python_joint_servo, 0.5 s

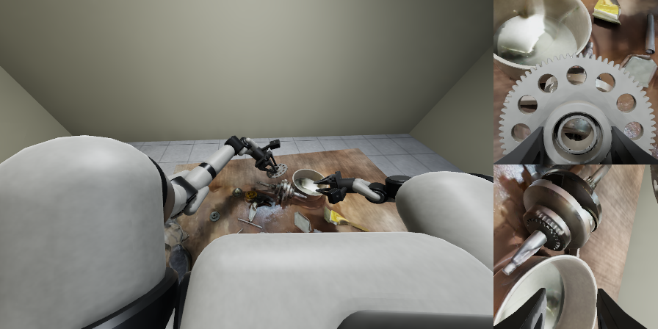R joints -1 89 -25 -114 -26 -32 -7, 424 -246 169, 43 64 -63, 60 32 73, 32. L joints -28 12 -33 -78 -6 18 -80, 522 -75 180, -27 -75 -61, -96 20 18, 42. Torso joints 680. Base. Camera 62 60 679, 70 0 -72, -1 -100 0
right.servo_j([-0.010, 1.547, -0.434, -1.993, -0.459, -0.557, -0.121])
right.gripper.move(0.032)
left.servo_j([-0.490, 0.204, -0.568, -1.360, -0.106, 0.310, -1.402])
left.gripper.move(0.042)
torso.move(0.680)
base.move(0.000, 0.000, 0.000)

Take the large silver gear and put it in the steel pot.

right.servo_j([-0.039, 1.391, -0.363, -2.008, -0.644, -0.610, -0.135])
left.gripper.move(0.020)
